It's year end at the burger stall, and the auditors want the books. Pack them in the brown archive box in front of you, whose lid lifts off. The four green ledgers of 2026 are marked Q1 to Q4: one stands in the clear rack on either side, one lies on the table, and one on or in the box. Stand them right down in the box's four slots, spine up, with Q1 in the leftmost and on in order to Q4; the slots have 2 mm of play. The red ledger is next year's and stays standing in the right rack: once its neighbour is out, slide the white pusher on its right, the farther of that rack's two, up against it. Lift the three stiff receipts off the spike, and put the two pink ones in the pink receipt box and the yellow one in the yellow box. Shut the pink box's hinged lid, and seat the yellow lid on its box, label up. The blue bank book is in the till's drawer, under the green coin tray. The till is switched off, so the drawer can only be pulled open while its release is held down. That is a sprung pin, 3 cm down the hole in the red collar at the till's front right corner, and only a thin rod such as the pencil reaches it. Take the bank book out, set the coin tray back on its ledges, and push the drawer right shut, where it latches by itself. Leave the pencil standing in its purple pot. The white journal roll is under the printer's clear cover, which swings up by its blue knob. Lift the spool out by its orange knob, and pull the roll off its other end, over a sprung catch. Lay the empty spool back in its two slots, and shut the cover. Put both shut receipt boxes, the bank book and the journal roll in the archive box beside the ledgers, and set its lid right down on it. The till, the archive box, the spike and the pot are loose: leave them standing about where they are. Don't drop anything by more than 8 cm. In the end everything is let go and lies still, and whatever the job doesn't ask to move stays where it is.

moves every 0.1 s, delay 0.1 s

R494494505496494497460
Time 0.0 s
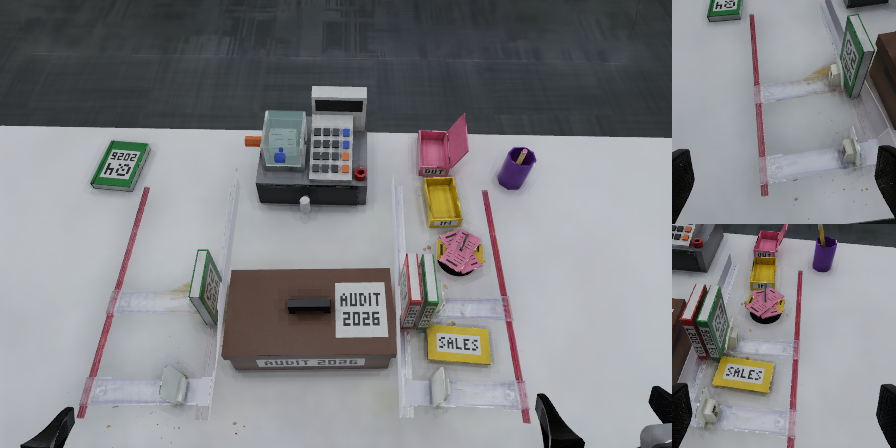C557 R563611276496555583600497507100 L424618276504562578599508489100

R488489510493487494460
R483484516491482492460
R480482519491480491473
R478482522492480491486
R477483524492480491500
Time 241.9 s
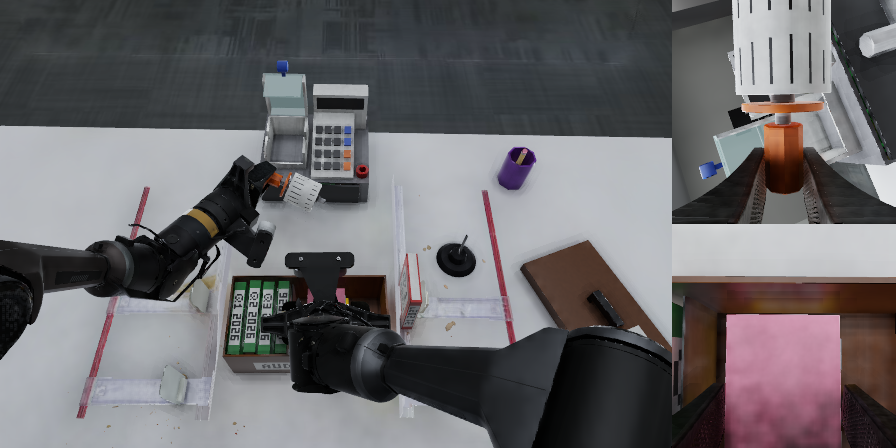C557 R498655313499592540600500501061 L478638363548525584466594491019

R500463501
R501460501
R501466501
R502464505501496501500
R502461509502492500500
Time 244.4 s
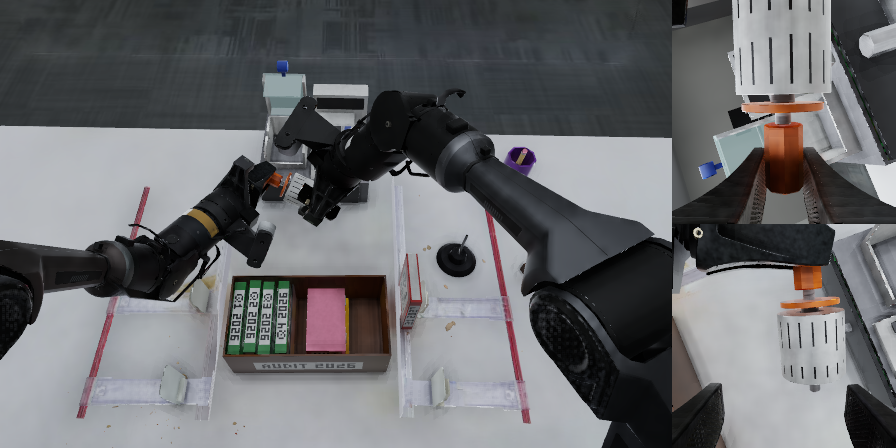C557 R494631349461590518539499592065 L478638363548525584466594491019

R497496511501496501500
R497496510501496501500
R497496510500496501500
R498497510500497500500
R499497507
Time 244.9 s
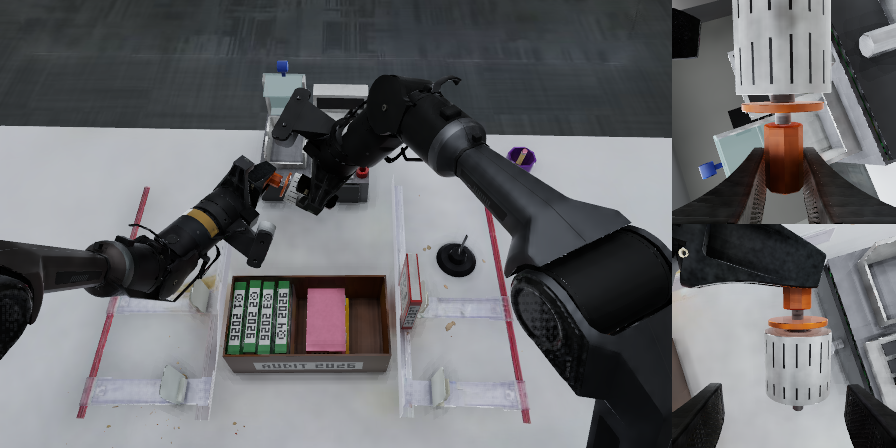C557 R492631353459590515532499595065 L478638363548525584466594491019

R500497504
R501498503
R502498503
R502498503
R501498503
R501498502
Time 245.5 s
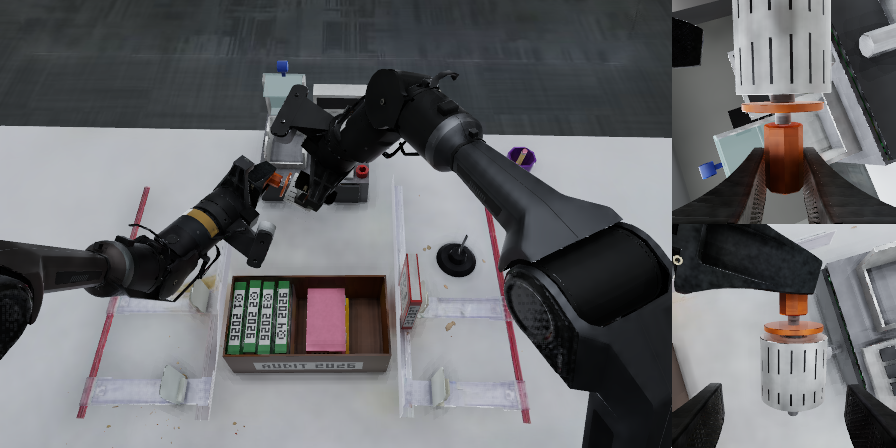C557 R492631353459590515531499595065 L478638363548525584466594491019

R501499502
hold
hold
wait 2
R496509502
R493517505499499501500
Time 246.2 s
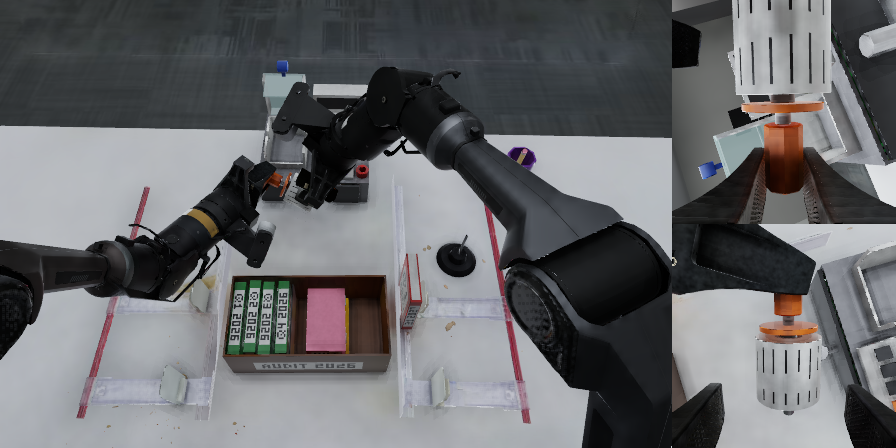C557 R492631354459590515532499595065 L478638363548525584466594491019

R491520507
R491514506
R491509506
R490506505
R490507505
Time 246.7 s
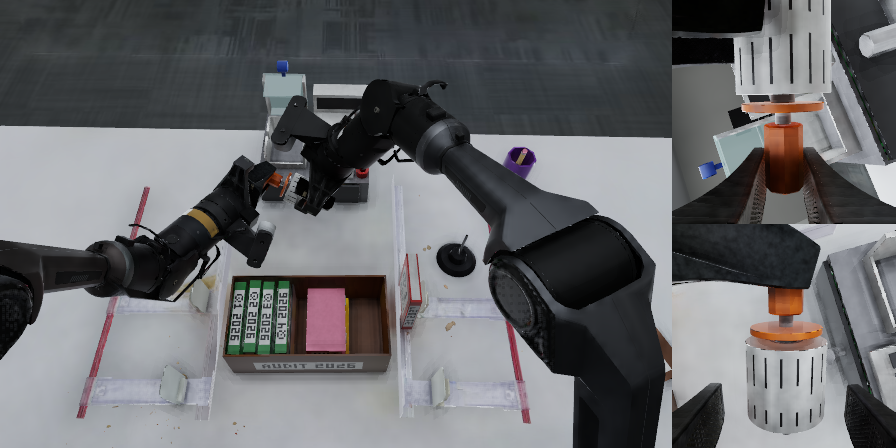C557 R491638355460591512531501595065 L478638363548525584466594491019

R491506504
R491506503
R491505503
R492504503
R492503503
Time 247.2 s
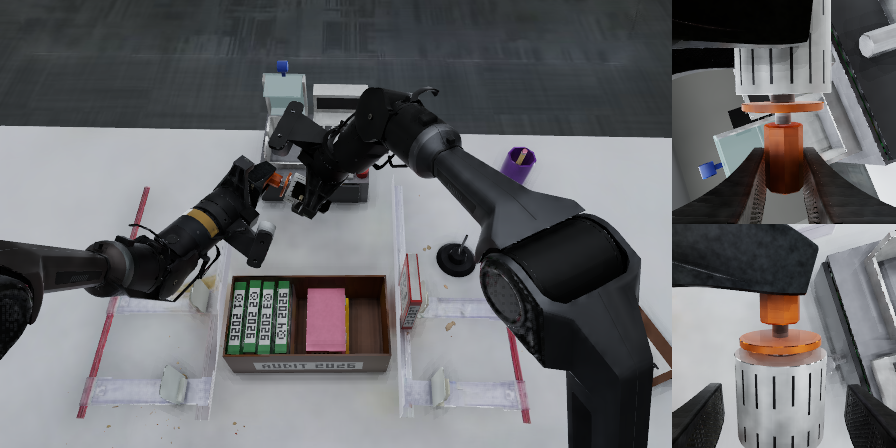C557 R490642356460591513531501595065 L478638363548525584466594491019

R492502503
R493500502
R494499502
R494498501
R495498501
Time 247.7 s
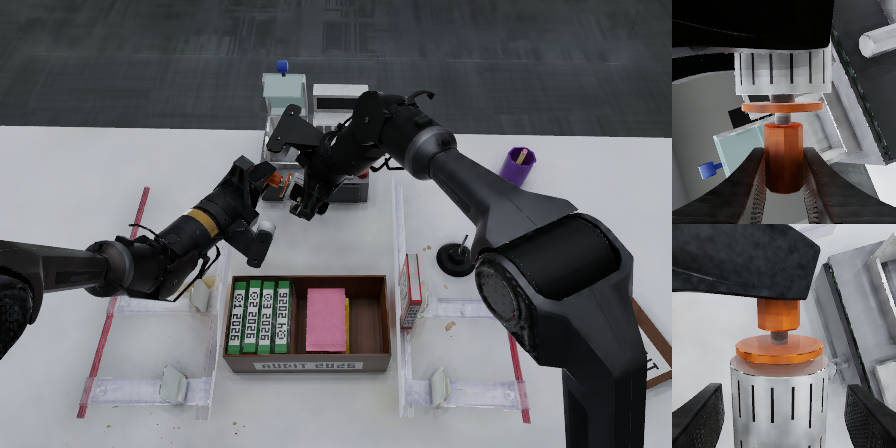C557 R489643357460591513531501595065 L478638363548525584466594491019

R495498501502500501471
R495499501502500501471
R496499501501500501483
R498499501501500501491
R499499500500500500491
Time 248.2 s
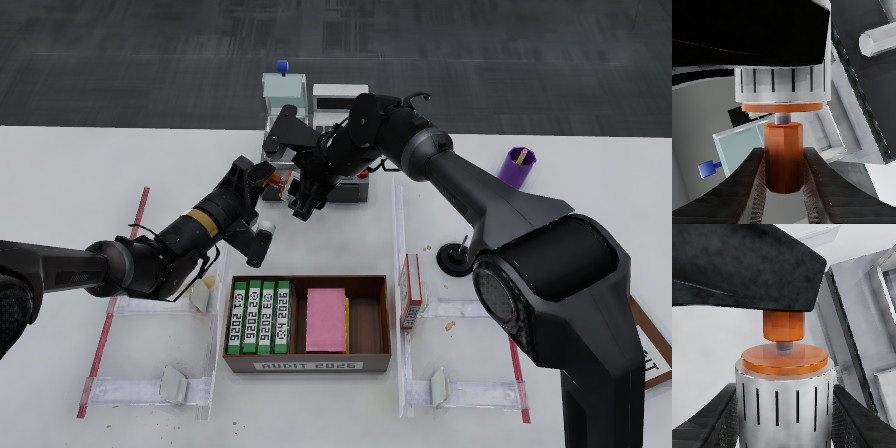C557 R488642357459590514531500595046 L478638363548525584467594491019

R499500500500500500491
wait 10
R508502498
R515505496
R521508493
R525508492 L501498500
R528509493 L500497501
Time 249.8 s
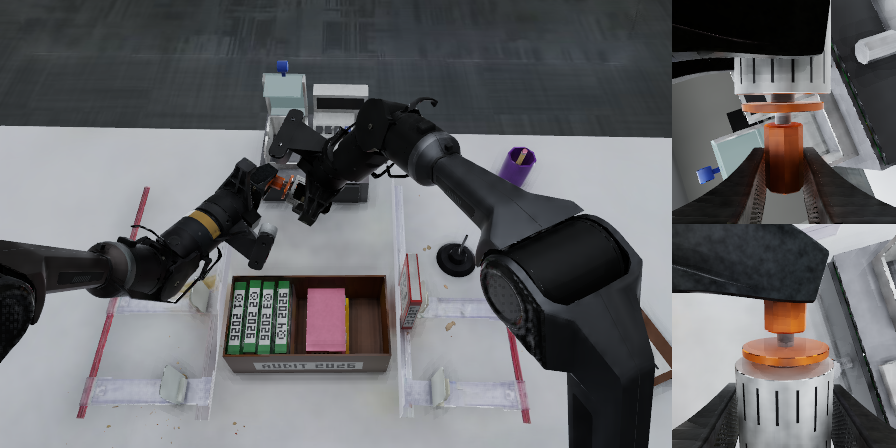C557 R490644355457589514531500595046 L480639362550526583466593491019

R531510493 L496497503
R534512493 L493497505
R538514492500499496490 L490497506501497498490
R542516492499499496490 L488497507500496498490
R538514492499499496490 L491497505500497498490
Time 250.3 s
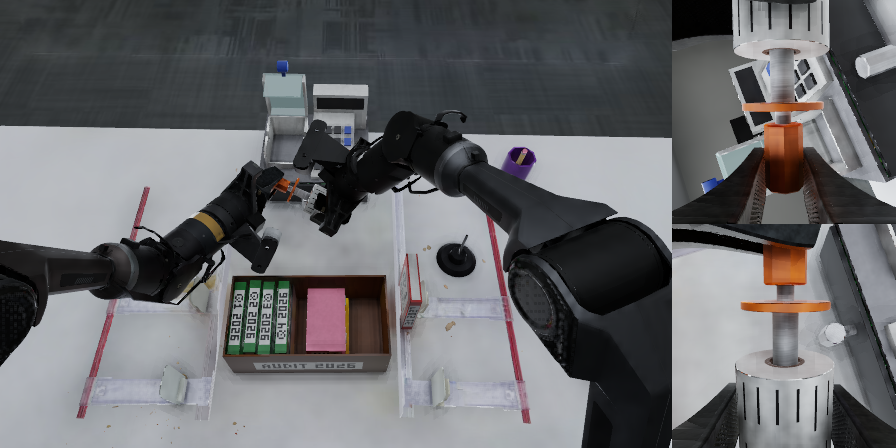C557 R498646353457589514532500595046 L480639362550526583465593492019

R529502485500497496490 L493492512496495499490
R522489478500496495490 L490488521491492501490
R514485482501496496490 L491491518491493502490
R510480476500494494490 L489496517489492502490
R508477469498493491490 L490501517487492502490
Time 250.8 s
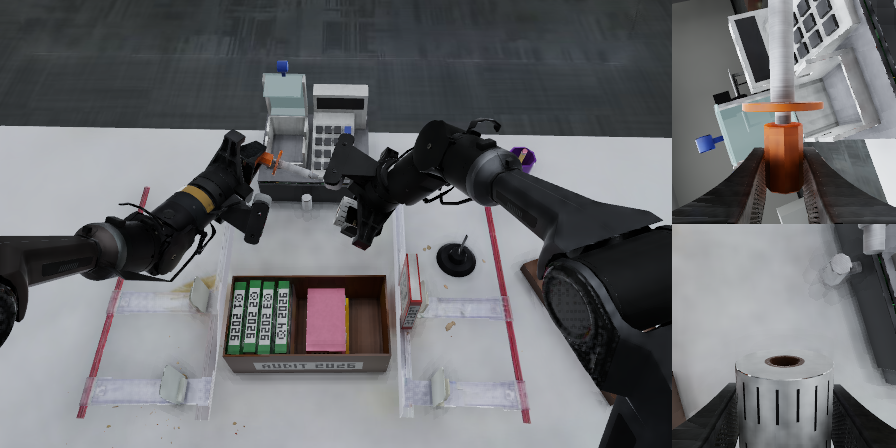C557 R508646348462591514529498596046 L474633370541529586469594483019

R507473462496493489490 L489501519486492501490
R505476456496491487490 L489501521485491500490
R506482452495490486490 L490502521484491499490
R506488455496491486490 L492505518484492500490
R507498454495491486490 L494512516483493499490
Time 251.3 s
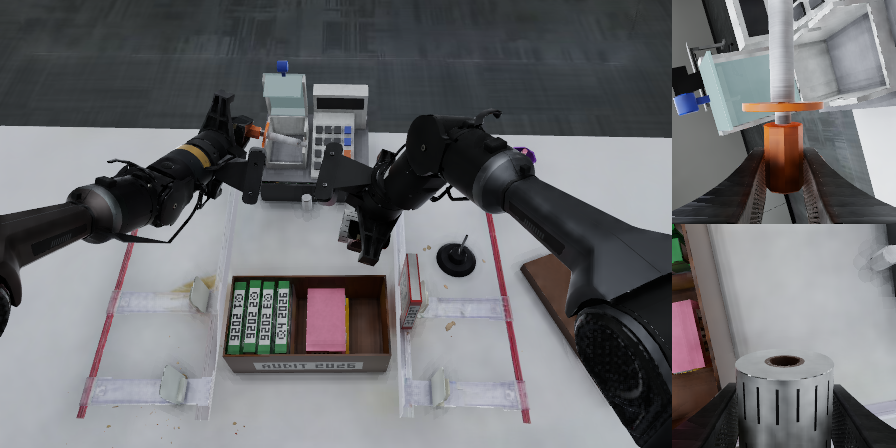C557 R509637333476597507516497599046 L469629381529543585476590463019

R508505453496491485490 L495516516482494499490
R508509456496492486490 L496517514482494499490
R509513459496492487490 L498518513482496499490
R508516464497493488490 L500518511483497499490
R508516467497494489490 L502518508484498499490
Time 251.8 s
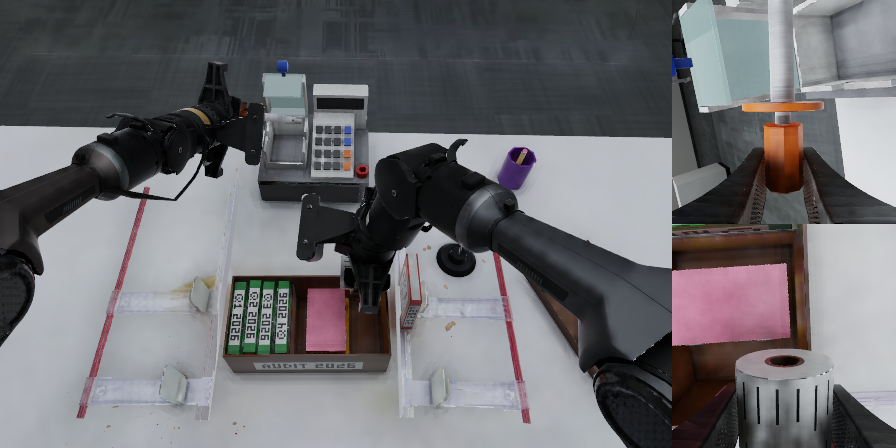C557 R509640319490600502505499600046 L466630388523557579486582445019

R507512475498495491490 L502517504487499500490
R507506485499497494490 L503518504483499498490
R506501492500499497490 L505518505479499496490
R506499495 L508517502476499494490
R506498496 L509517496474500494490
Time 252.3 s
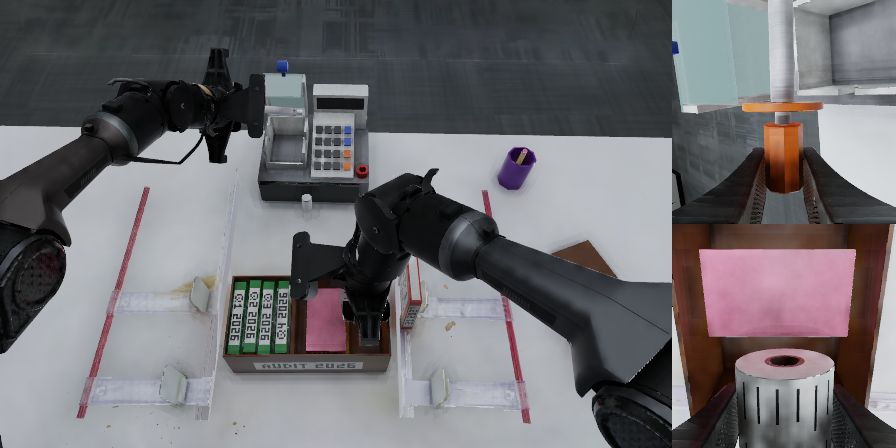C557 R510644312499600499500501600046 L467633394524569568493571430019

R505498496 L508519492479501496490
R505499497 L506520490484502498490
R504499497 L505521490489503499490
R503500498 L505521491491503500490
R502500498 L505520492491503500490
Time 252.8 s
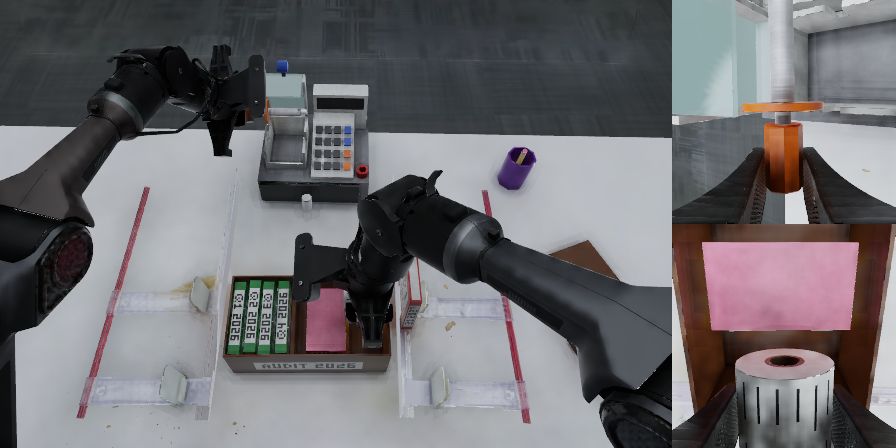C557 R511644311499600500500500600046 L468637393529580553500555417019

L505516492493503501490
L504513493495503502490
L503510493496503502490
L503509494496503502490
L503509493496503502490
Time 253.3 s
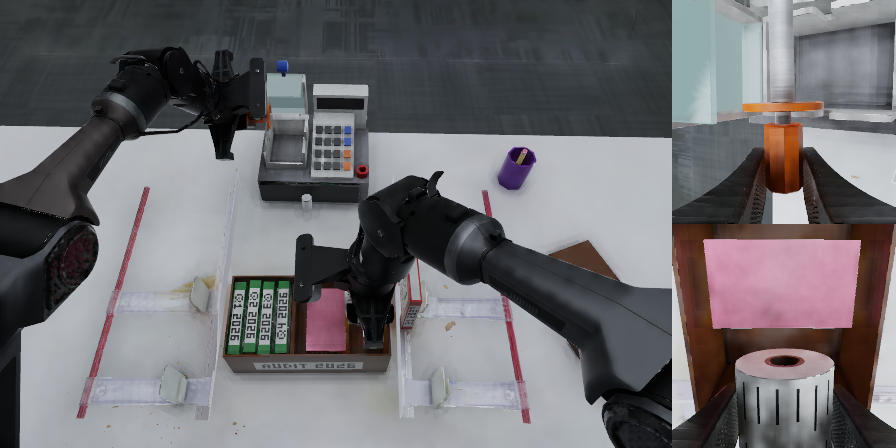C557 R511644311499600500500500600046 L469639393530581551500553415019

L503510493497503502490
L502508494497503502490
L502507496498502502490
L502505497
L502501499
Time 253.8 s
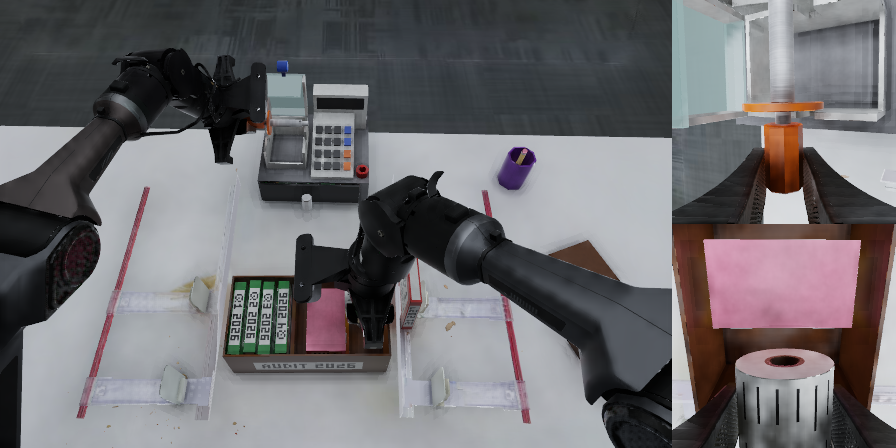C557 R511644311499600500500500600046 L469641392529583547498550413019

hold
hold
R503501500499500495490 L501500499
R506502500499500490490 L501502499501501499490
R505502501500500491490
R502503501500500494490
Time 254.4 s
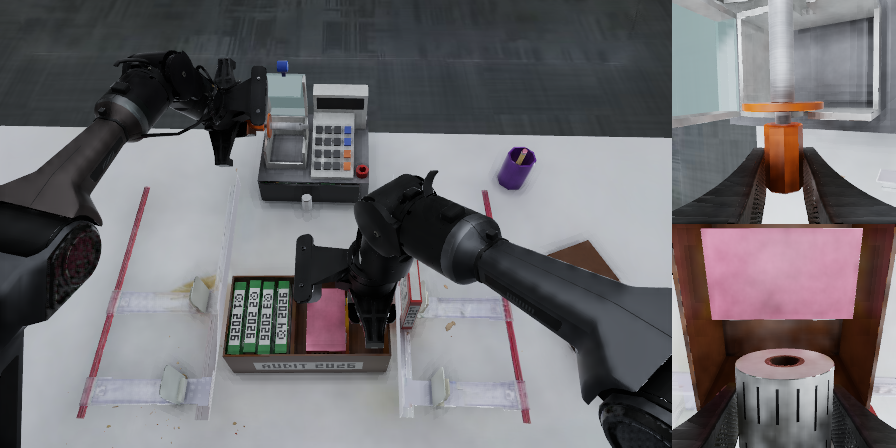C557 R513644311506600500500500600046 L469643391529584546497549413019

R500503501 L502495501
R499502501 L502494502
R499510501 L501500502
R499519502 L501507501
R499525502 L500507500
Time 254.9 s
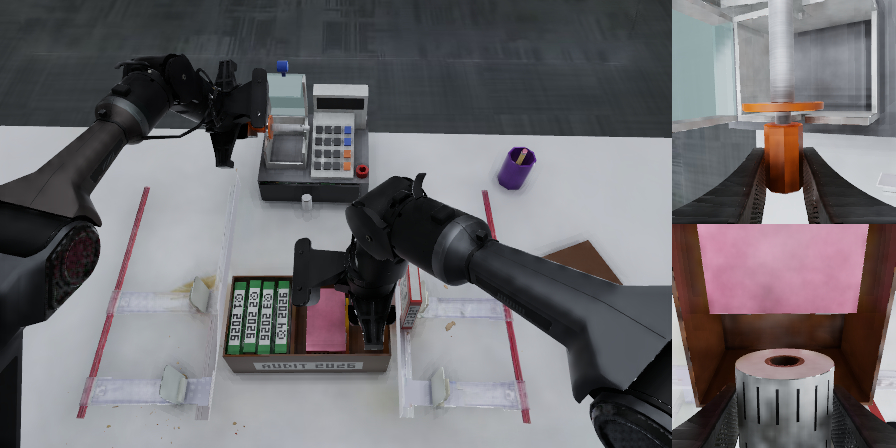C557 R513645311508600500501500600046 L469643391530583547497550414019

R499528501 L500505500
R498529502 L495502501
R500532501 L491501501
R499530501 L492501500
R499529502 L492500501
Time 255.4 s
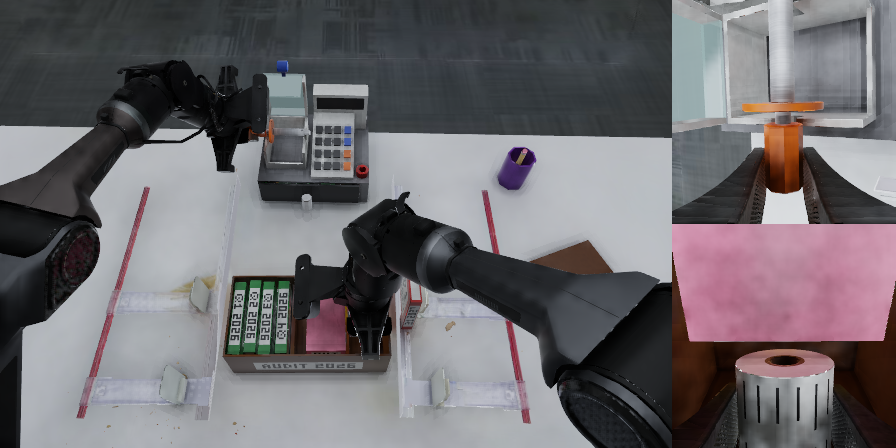C557 R513656311509600499500501600046 L469645391531583547496550414019

R499527502 L494500502
R500524501 L495499502
R500518501 L496502502
R500513501 L496506502
R500509501 L497510502
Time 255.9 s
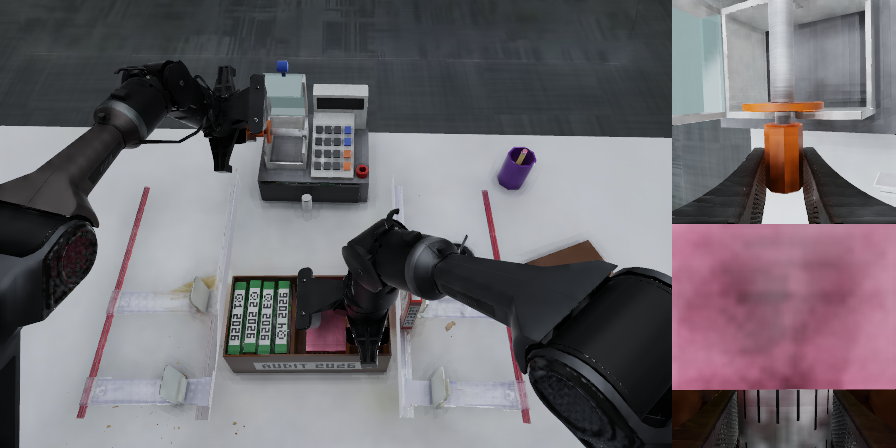C557 R513663311509600499501501600046 L468645391531583547497550414019

R500506501 L497513501
R500505501 L498514501
R500504500 L498515501
R500504500500500500514 L499516501
R500504500500500500509 L499517500
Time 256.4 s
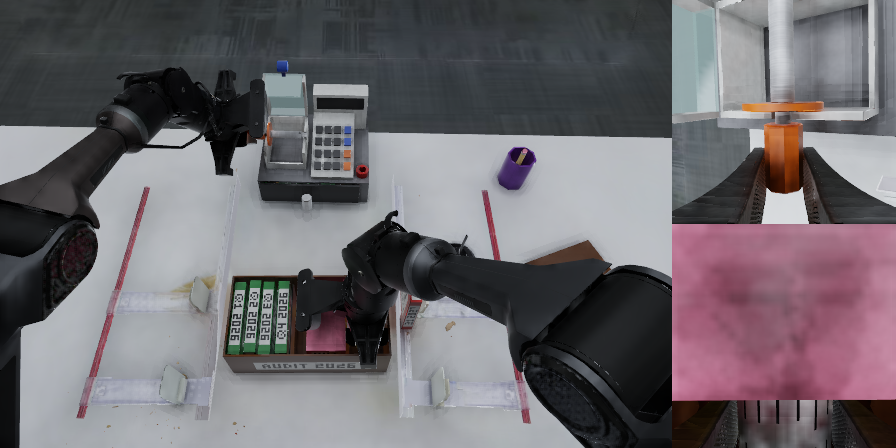C557 R513664311509600499501501600047 L468647392531582548497552414019

R500503500500500500505 L499514500
R500503500 L500512499
R501487499500500501500 L500509499
R501471499501500501500 L500508499
R500471499 L500507499
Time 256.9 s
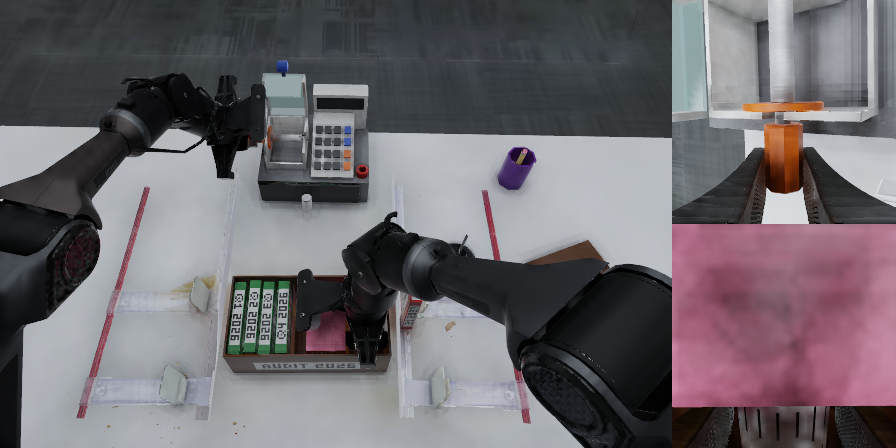C557 R513664311508600500501500600054 L468649392531582548497552414019

R500464499501500502500 L500507499
R500458500502500502500 L500506499
R500464500 L500504499
R500462500502500502500 L500503499
R501459499 L500502499
